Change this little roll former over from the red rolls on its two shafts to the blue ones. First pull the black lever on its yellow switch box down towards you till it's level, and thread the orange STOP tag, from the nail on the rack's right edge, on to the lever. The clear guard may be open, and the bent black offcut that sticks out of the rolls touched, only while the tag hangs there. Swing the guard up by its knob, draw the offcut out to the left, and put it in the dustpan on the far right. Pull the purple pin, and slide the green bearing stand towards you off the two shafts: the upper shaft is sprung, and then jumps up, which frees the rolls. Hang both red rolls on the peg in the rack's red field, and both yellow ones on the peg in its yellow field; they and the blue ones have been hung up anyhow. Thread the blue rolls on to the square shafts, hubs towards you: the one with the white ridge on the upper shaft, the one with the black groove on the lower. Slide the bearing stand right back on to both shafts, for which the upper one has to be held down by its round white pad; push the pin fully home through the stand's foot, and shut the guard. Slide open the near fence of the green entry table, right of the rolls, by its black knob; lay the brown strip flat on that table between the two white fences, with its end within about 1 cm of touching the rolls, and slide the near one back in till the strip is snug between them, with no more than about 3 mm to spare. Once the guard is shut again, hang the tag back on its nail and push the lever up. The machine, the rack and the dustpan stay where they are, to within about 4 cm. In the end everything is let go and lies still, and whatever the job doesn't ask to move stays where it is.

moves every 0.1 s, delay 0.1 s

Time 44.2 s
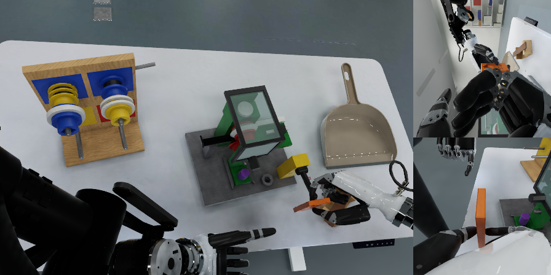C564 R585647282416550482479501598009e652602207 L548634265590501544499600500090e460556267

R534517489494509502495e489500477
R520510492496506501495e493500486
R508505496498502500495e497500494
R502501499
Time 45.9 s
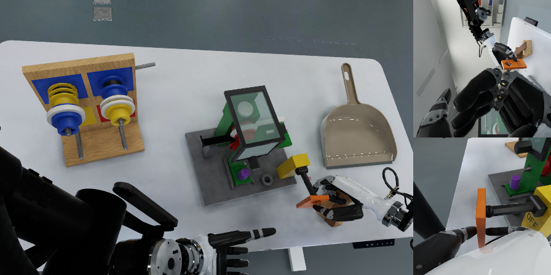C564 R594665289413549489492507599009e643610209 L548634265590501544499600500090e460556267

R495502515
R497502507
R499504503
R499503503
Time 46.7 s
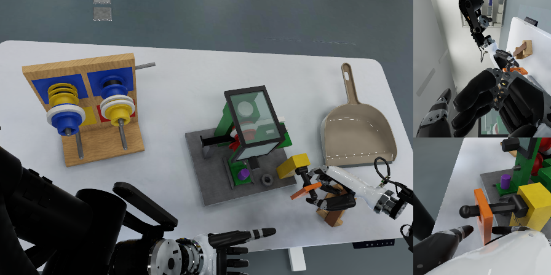C564 R592667294413549490492507599027e641612215 L548634265590501544499600500090e460556267

hold
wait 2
R507496502
R515491502
R520490503
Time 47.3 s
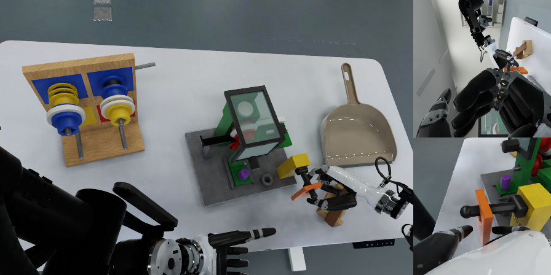C564 R593666295413548489492507599028e642611215 L548634265590501544499600500090e460556267

R518492502
R513494501
R515490501
R518484501
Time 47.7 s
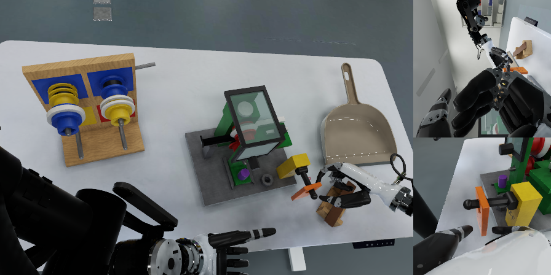C564 R599662295413548490492507599028e645609215 L548634265590501544499600500090e460556267

R513489502
R505497500
hold
hold
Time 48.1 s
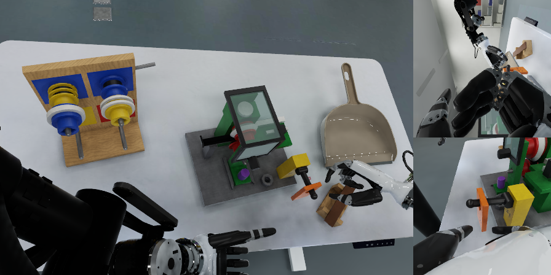C564 R603659296413548490492507599028e648607215 L548634265590501544499600500091e459556266

L499501500497499499500e497502498
L497501498489494496500e489507493
L494501497478486492500e479513486
L491499497471481487500e471517479
L488495501468478483500e467518472
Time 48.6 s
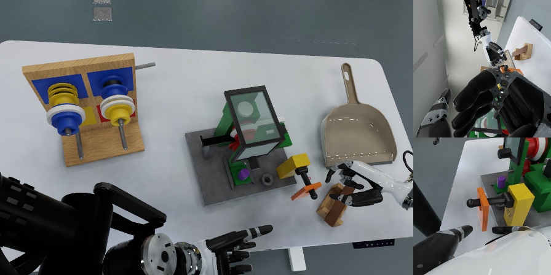C564 R603659296413549490492507599028e648607215 L548633263586503552506598484091e456558264

L484491508469476481500e467516467
L479488514473475480500e469513465
L476487517478477482500e474509467
L477490516484482486500e481504473
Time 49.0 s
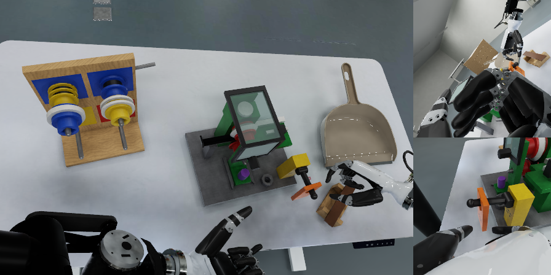C564 R603659296413549490492507599028e648607215 L542627267564509576548573451091e442564251

L482496511492488492500e488502483
L491500505497495497500e495501492
L497501501
hold
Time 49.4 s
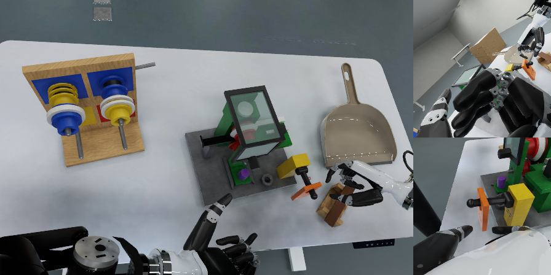C564 R603659296413549490492507599028e648607215 L537624270555511583562562451091e438565245

hold
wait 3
L502502503499498499500e501504501
L508506510497495497500e506514504
L517512517494492493500e512528507
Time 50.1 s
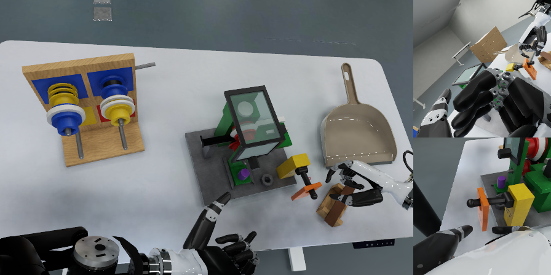C564 R603659296413549490492507599028e648607215 L537625271554512584562561451091e438566245

L525518523490488489500e519542508
L530523527486483486500e526553504
L533527530483479484500e533560497
L532533529479475482500e540562489
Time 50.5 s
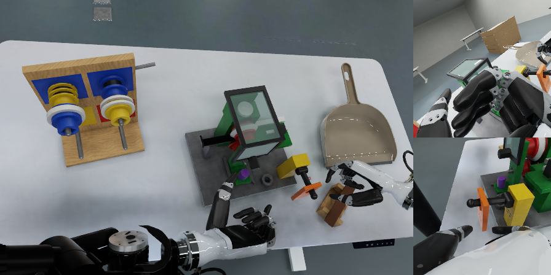C564 R603659296413549490492507599028e648607215 L546632285534517592582542461091e447584246

L528538524476472482500e545560481
L524541517474472483500e547553474
L518544509474473484500e546544471
L513542500476476487500e541533472
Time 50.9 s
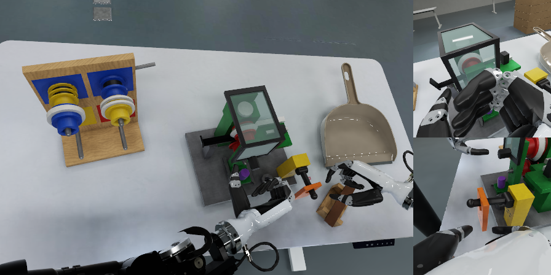C564 R603659296413549490492507599028e648607215 L554647298502544590599512492091e463605239

L510534495480482490500e533523477
L508522494487489494500e521513485
L505509495495496498500e510505494
L503502498
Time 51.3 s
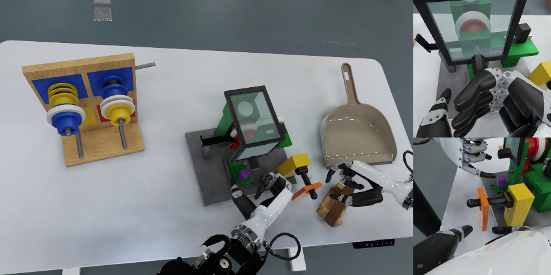C564 R603659296413549490492507599028e648607215 L556658298489564576599501513091e474614231

hold
hold
hold
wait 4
L500499501500500500460
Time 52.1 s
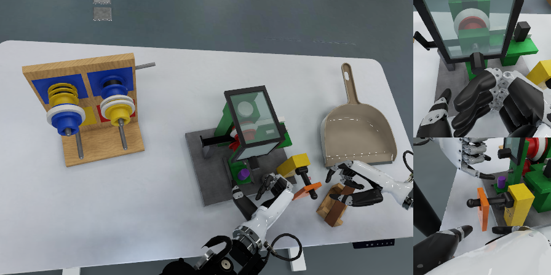C564 R603659296413549490492507599028e648607215 L556659298489564576599500514091e475614231

L499499502500500500460
L499499503500500500460
L498499504500500500460e501502494
L498500504500500500465e501503493
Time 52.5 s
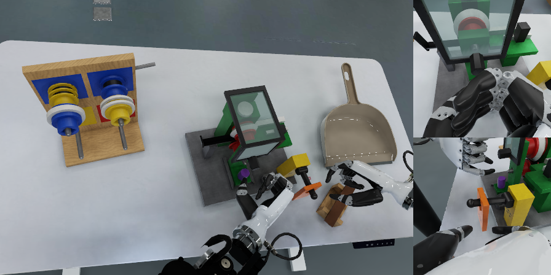C564 R603659296413549490492507599028e648607215 L556658299490564576599500513027e475614231

L499503500499500500487
L499501502
L499500503
L498500504
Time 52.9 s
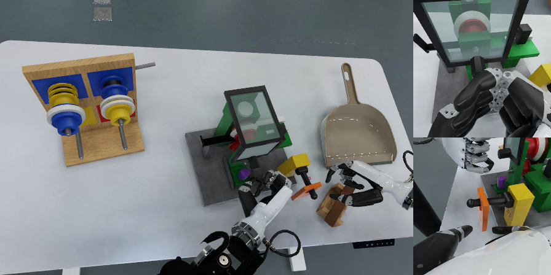C564 R603659296413549490492507599028e648607215 L556659299490564576599500513000e475615230

L498499505
L497499509
L495500513e502500500
L495500515e502500501
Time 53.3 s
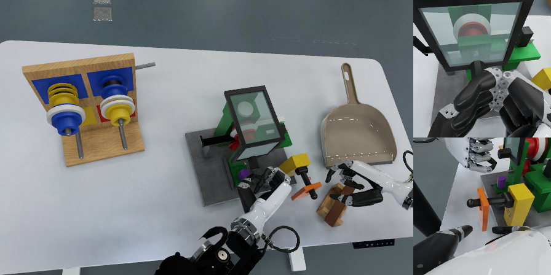C564 R603659296413549490492507599029e648607215 L556658301490565576599500513000e475614231

L498502507
L499496504
L499491503
L500487500502500500500
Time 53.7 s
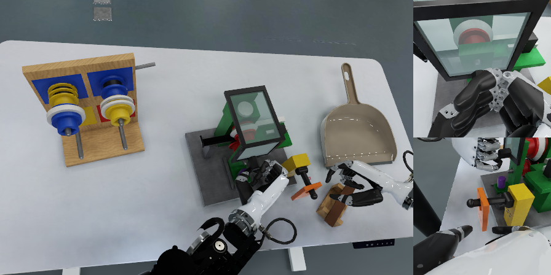C564 R603659296413549490492507599029e648607215 L554658305490565576599500513000e475614231

L500486497504499500500
L502484495505499500500
L502483495505500500500
L502485496504500500500
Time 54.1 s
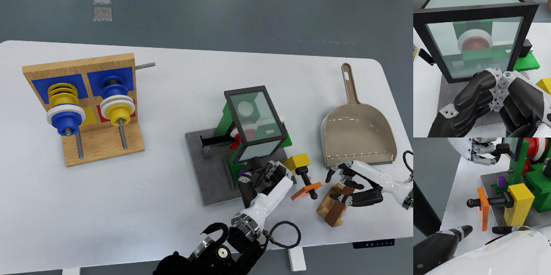C564 R603659296413549490492507599029e648607215 L555653303488561578599501514000e474614230

L502485496504500500500
L502484496504500500500
L502483496504500500500
L502483496504500500500
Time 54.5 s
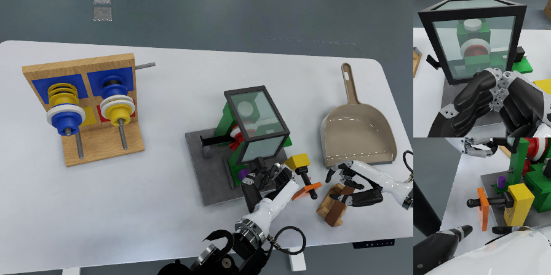C564 R603659296413549490492507599029e648607215 L555648301488557581599501514000e473614230

L502485497504500499500
L501485498504501499500
L501483498504501500500e496496508
L501483498504500501500e496496509
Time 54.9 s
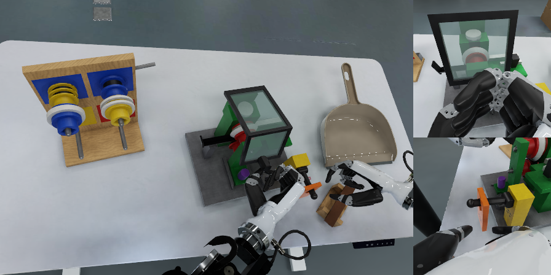C564 R603659296413549490492507599029e648607215 L556643299488554584599501514000e472614230

L501481500505500500500
L501482500505500499500
L501482501505500500500
L501482502505500500500
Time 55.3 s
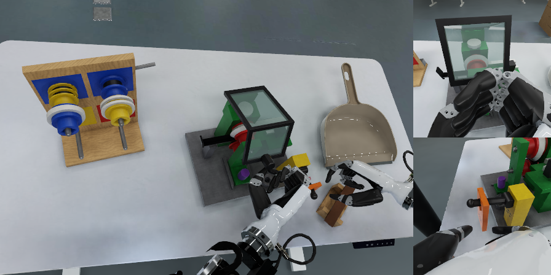C564 R603659296413549490492507599029e648607215 L556638298488550586599501514000e471613232

L500481502505500500500
L500480502505500500500
L500482502505500500500
L500482503505500500500
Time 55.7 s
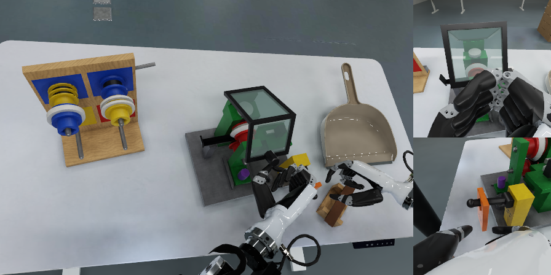C564 R603659296413549490492507599029e648607215 L556633298487546588599501514000e470612233

L500482503505500500500
L500481504505500500500
L500481504505500500500e498495510
L500482504505500500500
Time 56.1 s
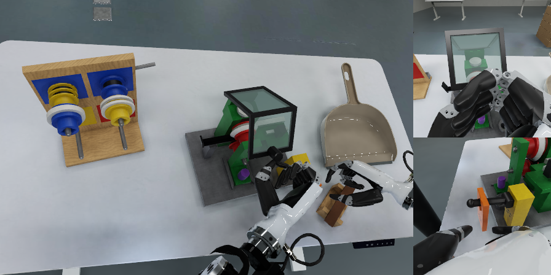C564 R603659296413549490492507599029e648607215 L556627299487540591599501514000e470611235

L499482504504500500500
L499482505503500500500
L498481506503500499500
L498481506503500499500
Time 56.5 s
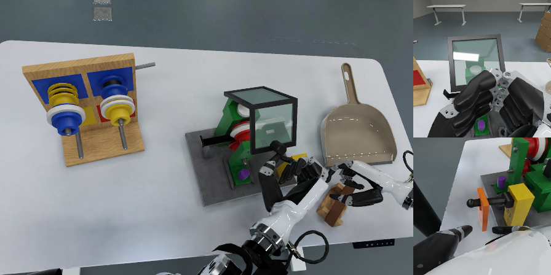C564 R603659296413549490492507599029e648607215 L556621300487537592599501514000e469609238

L498484505
L498484506
L498483508
L497483508
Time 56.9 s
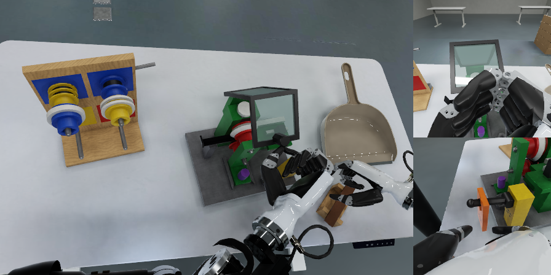C564 R603659296413549490492507599029e648607215 L555616302487536592599501514000e469608241

L497484508e498498503
L497486507e499499501
L497488507
L497486508
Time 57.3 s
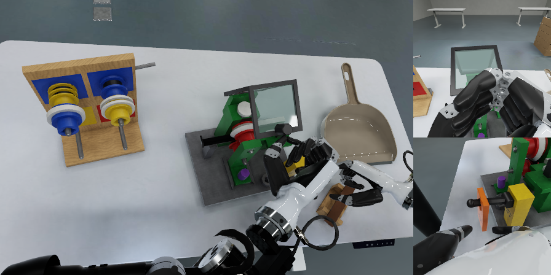C564 R603659296413549490492507599029e648607215 L555611305487536593599500513000e468607242

L496485510
L496485509
L497487508
L496488509
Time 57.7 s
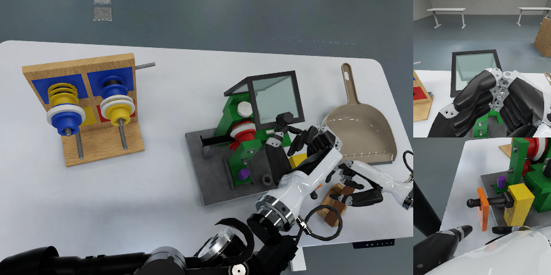C564 R603659296413549490492507599029e648607215 L554606308487536592599500514000e468605245

L496487510
L496487511
L496487511
L496489509
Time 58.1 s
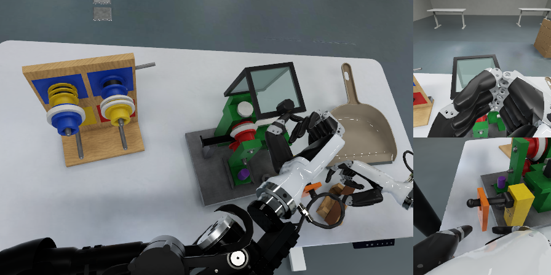C564 R603659296413549490492507599029e648607215 L553602312487536593599500514000e467603247

L496490510
L496489511
L496489512
L495489513e496489510
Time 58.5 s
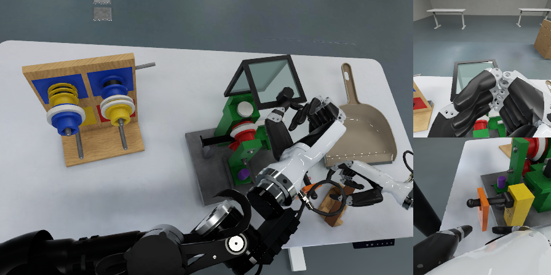C564 R603659296413549490492507599029e648607215 L552598315487536593599500513000e466601249

L496491511e496490509
L495491513
L495491514
L494491514
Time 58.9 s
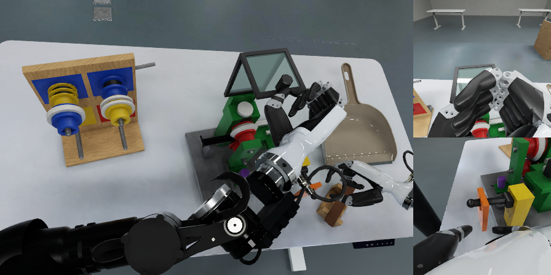C564 R603659296413549490492507599029e648607215 L551595320488536593599500513000e466598252

L495492511
L496494509
L496496508
L498492502
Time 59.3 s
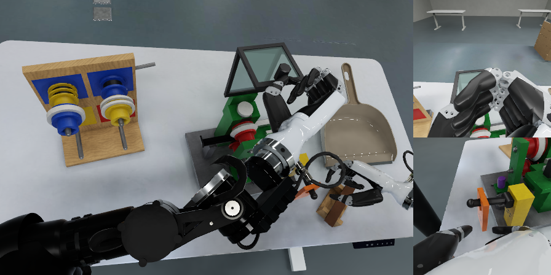C564 R603659296413549490492507599029e648607215 L549593323488535593599500513000e465596253

L500488497
L502485493e503501501
L502485492e503501501
L504489490
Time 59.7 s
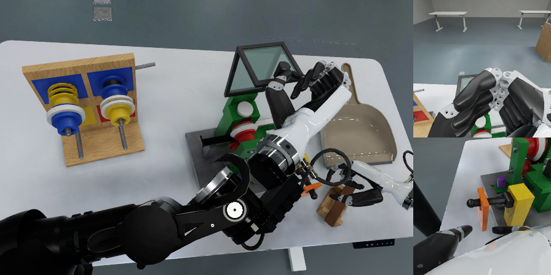C564 R603659296413549490492507599029e648607215 L549589322487535593599501514000e466595254

L503487492
L501486491502501500526
L499486490502500500526
L497488490501500500516
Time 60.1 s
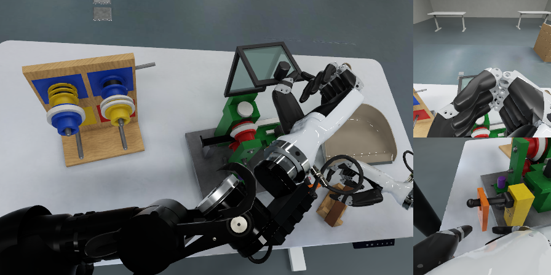C564 R603659296413549490492507599029e648607215 L550584319487535593599500514013e466594256

L498487490500500500505e495487508
L496487491e495485509
L497484491
L498488492
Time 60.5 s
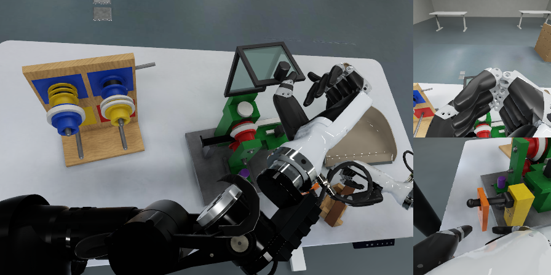C564 R603659296413549490492507599029e648607215 L549580315486535593599501514021e465590258

L499492496
L499496499
L499498500
hold
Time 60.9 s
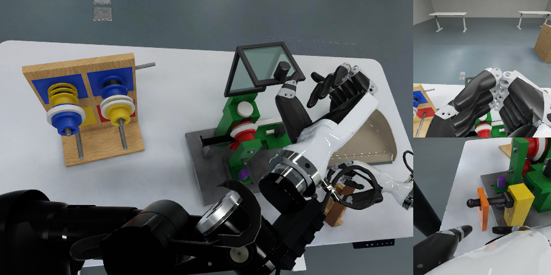C564 R603659296413549490492507599029e648607215 L549578313487535593599501514021e465589259

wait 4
L498504501e497503496
L495514503498500499500e493509490
L489530504495500498500e488516480
L483546504492499496500e484521470
L478559502490498495500e481524461
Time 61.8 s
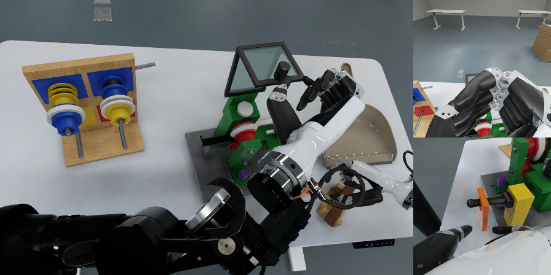C564 R603659296413549490492507599029e648607215 L546584314489537592599498513021e462593253

L475569496487497494500e481524454
L473575487485497493500e481521449
L471574479485497491500e482516446
L470571473485496491500e484511445
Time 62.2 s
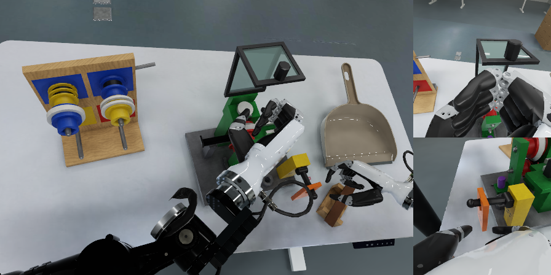C564 R603659296413549490492507599029e648607215 L538608311493552585598489516021e455601236

L470564470486495491500e487506450
L474554469488495491500e490501457
L479542473490495494500e493499467
L487527481493497497500e497499480
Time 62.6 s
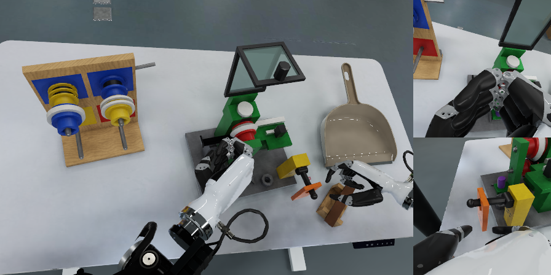C564 R603659296413549490492507599029e648607215 L528630301496566575595478524021e449604218

L495512491497499499500e499500491
L498505497
L499503499
L499502500
